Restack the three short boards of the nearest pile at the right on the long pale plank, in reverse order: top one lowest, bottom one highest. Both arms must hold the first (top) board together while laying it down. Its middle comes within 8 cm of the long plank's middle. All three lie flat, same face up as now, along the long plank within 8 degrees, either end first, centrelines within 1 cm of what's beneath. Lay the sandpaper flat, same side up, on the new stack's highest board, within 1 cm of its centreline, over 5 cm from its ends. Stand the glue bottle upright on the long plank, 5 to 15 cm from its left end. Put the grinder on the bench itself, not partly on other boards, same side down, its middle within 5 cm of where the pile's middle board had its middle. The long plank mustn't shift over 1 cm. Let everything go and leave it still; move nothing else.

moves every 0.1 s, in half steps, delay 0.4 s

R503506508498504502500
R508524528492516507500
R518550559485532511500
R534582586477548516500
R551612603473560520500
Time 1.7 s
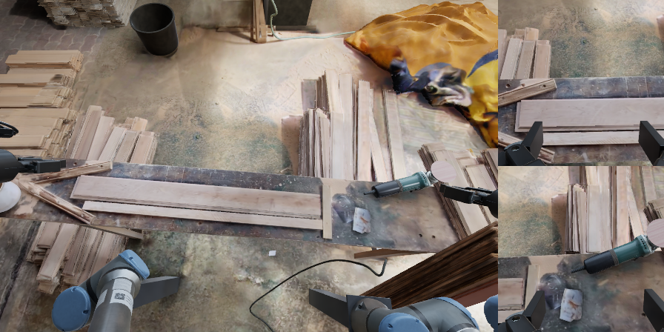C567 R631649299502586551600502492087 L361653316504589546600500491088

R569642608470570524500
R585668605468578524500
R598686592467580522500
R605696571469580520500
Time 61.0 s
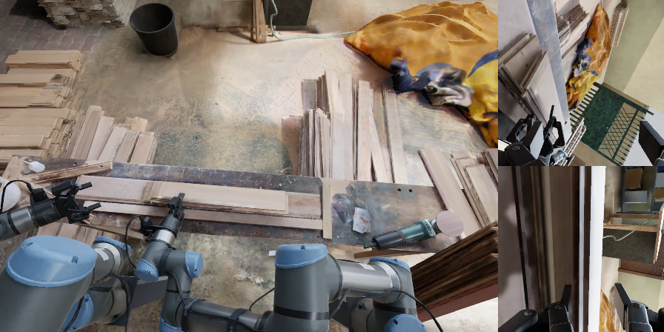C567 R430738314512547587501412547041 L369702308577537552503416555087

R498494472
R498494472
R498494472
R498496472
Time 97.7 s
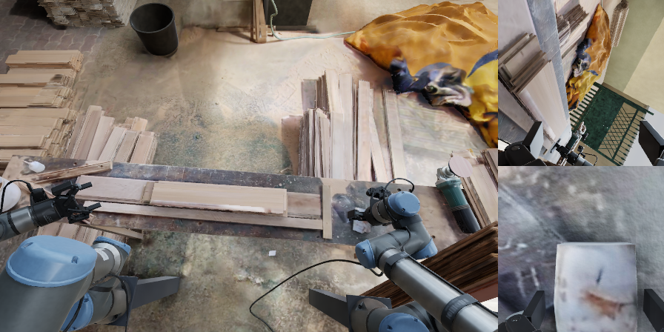C567 R614756296500600500598500480087 L369702308577537552503416555087

hold
R500502500
R500502500
hold
R500502500
hold
R500502500
hold
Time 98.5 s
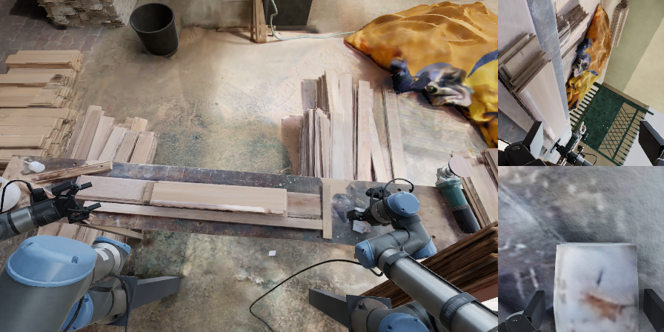C567 R614756295500600500598500480087 L369702308577537552503416555087

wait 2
R500498500
R500496498
R500494498
R498494500
R500490502
R500484506
R500484506
R500490504
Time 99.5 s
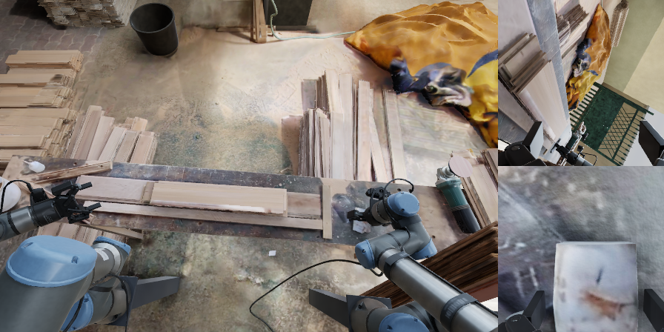C567 R614756295500600500598500480087 L369702308577537552503416555087

R500496502500502500489
R500498502500502500489
R500498502500500500481
R500498502500500500491
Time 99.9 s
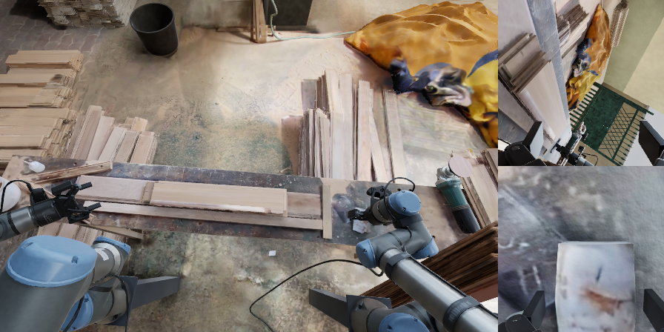C567 R614754295500600500598500480087 L369702308577537552503416555087

R500498502500500500485
R500498502500502500493
R500498500500500500491
R500498500500500500494
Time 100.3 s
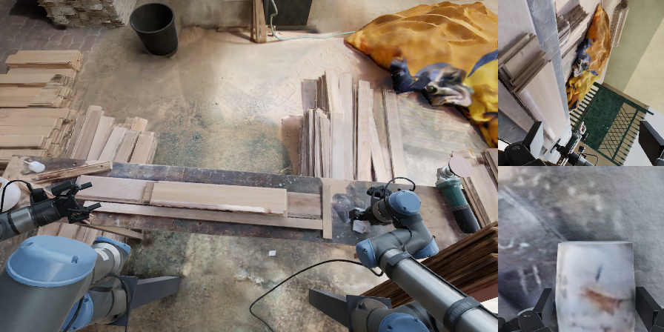C567 R614754296500600500598500480072 L369702308577537552503416555087

R500496500500500500460
R500496500500500500460
R500490500500500500460
R500486500
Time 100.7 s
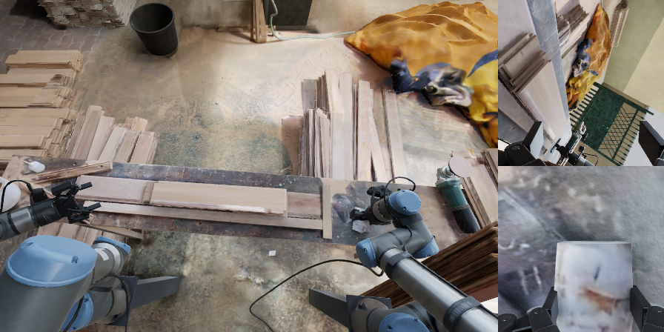C567 R614754296500600500598500480064 L369702308577537552503416555087

R500454500
R500426500
R500438502
R500474500
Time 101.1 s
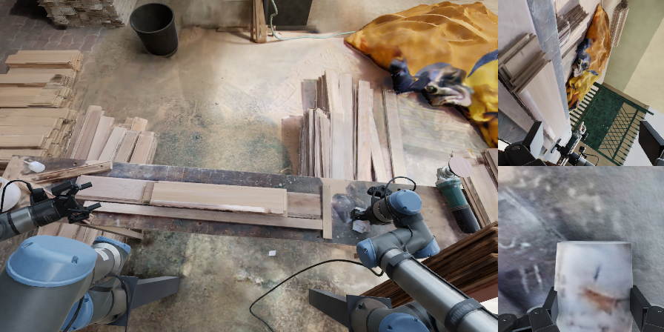C567 R615753296500600500598500480064 L369702308577537552503416555087

hold
hold
R490500507500494500490
R464492528500480500490
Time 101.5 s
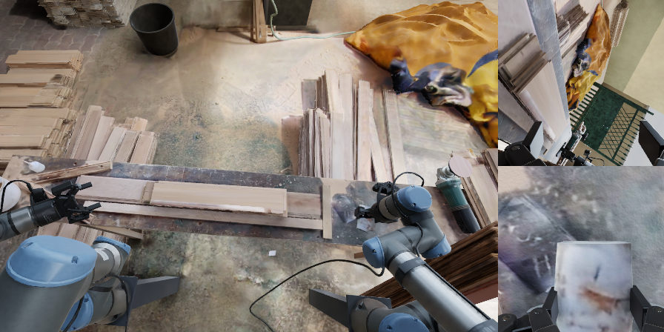C567 R615743296500600500598500480064 L369702308577537552503416555087

R422482557500460500490
R377474582500440500490
R336470595500422500490
R298470596500408500490
R263472586500400500490
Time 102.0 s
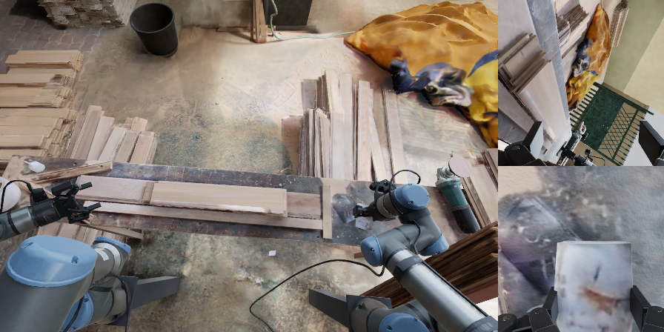C567 R609741300500600500600500491064 L369702308577537552503416555087

R236478566500396500490
R220484539500394500490
R220490509498396498490
R230496484498402498490
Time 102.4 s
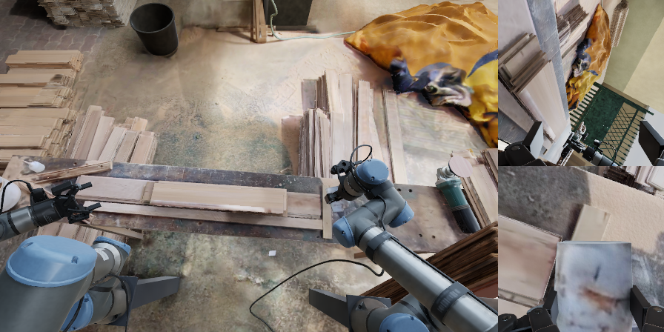C567 R580736316500600500593500536064 L369702308577537552503416555087

R255500464500412500490
R292506452500426500490
R342506452500444500490
R404506466500464498490
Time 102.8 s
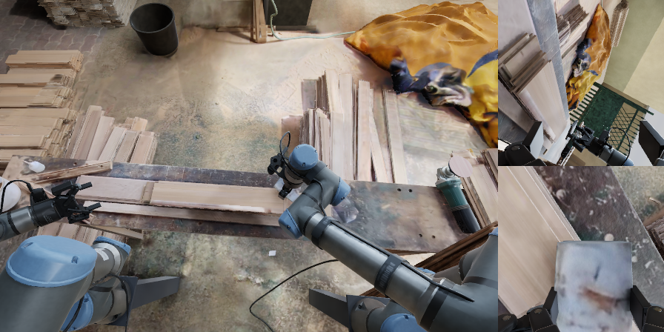C567 R530733322500600500551500586065 L369702308577537552503416555087

R459504485500484500490
R490504495
hold
hold
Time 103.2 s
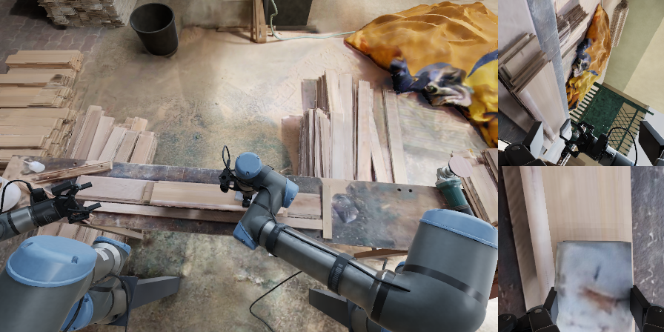C567 R495733315500600500510500600065 L369702308577537552503416555087

hold
R500512500
R502520500
R502522500
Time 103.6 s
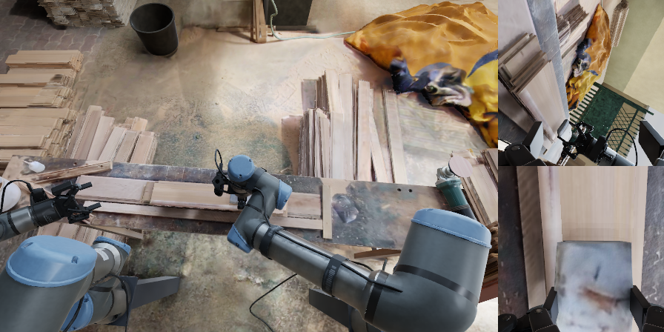C567 R491734314500600500505500600065 L369702308577537552503416555087

R502518500
R500512500
R500508500
R500506500500500500523
R500504500500500500523
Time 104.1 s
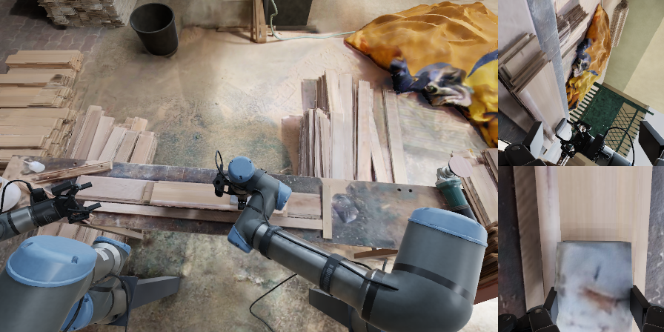C567 R491736314500600500505500600065 L369702308577537552503416555087

R502502500500500500523
R502500500500500500516
R502492500
R500482500
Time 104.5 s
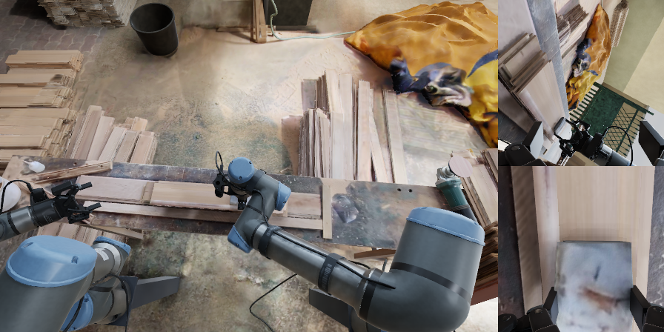C567 R491738314500600500505500600068 L369702308577537552503416555087

R500448500
R498418500
R498388500
R498380500
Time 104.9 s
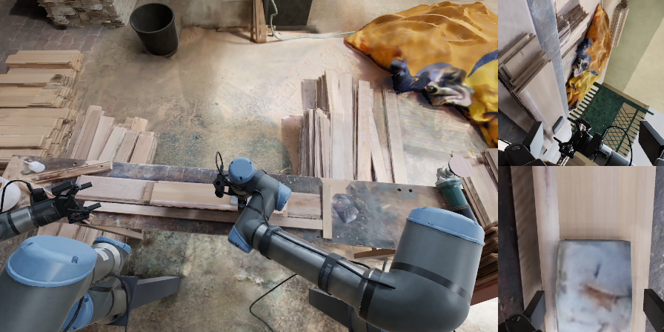C567 R492738314500600500505500600087 L369702308577537552503416555087

R498378500
R498382500
R498426500
R498466500
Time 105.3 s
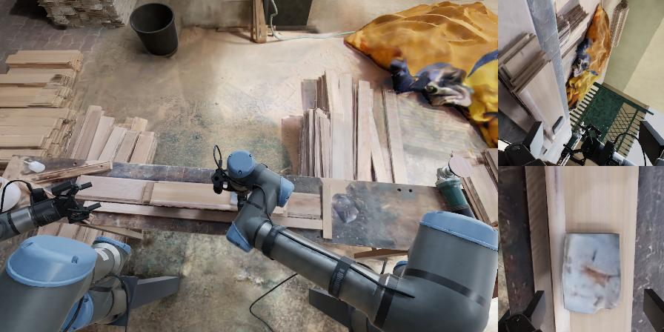C567 R492723314500600500505500600087 L369702308577537552503416555087

hold
hold
L492502499502504504500
L470508498503514514500
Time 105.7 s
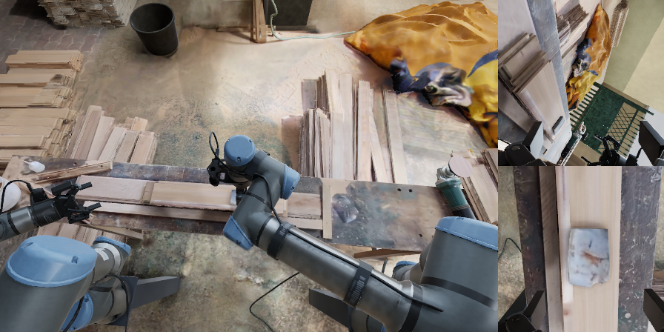C567 R492706314500600500505500600087 L369702308577537552503416555087

L434518496504528528500
L396530501503540544500
L356542508504550556500
L317554524502558566500
L283566545503564572500
